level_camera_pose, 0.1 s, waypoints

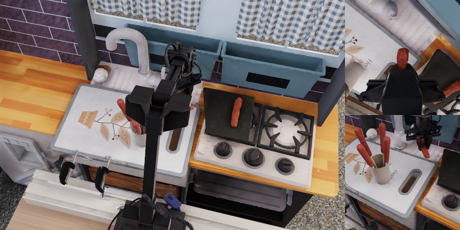R 38 797 589, 1 100 -1, 90 0 44, 19. Camera 878, 1 84 55, 100 -1 0
R509699397501600499590500544019

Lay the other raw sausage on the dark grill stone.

R525699394500600499598500518016
